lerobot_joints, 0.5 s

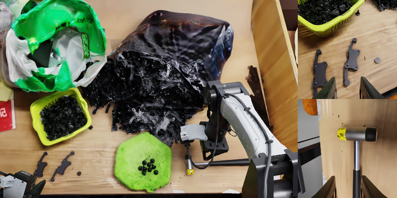R joints 8 103 78 -86 -10 -84, 234 -160 96, -38 13 -92, 92 2 -38, 28. L joints 80 79 41 -69 52 109, 157 340 98, 75 -32 -58, -37 -93 4, 27. Camera 42 30 890, 43 -2 -90, -2 -100 1
{"right_j1.pos": 7.6, "right_j2.pos": 103.4, "right_j3.pos": 77.9, "right_j4.pos": -86.0, "right_j5.pos": -10.0, "right_j6.pos": -83.8, "right_grip.pos": 29, "left_j1.pos": 79.8, "left_j2.pos": 79.3, "left_j3.pos": 40.5, "left_j4.pos": -68.9, "left_j5.pos": 52.5, "left_j6.pos": 109.2, "left_grip.pos": 28}

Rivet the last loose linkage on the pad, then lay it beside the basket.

{"right_j1.pos": 7.5, "right_j2.pos": 101.8, "right_j3.pos": 79.0, "right_j4.pos": -86.7, "right_j5.pos": -10.3, "right_j6.pos": -84.0, "right_grip.pos": 30, "left_j1.pos": 80.2, "left_j2.pos": 78.5, "left_j3.pos": 42.4, "left_j4.pos": -69.5, "left_j5.pos": 54.5, "left_j6.pos": 108.1, "left_grip.pos": 28}
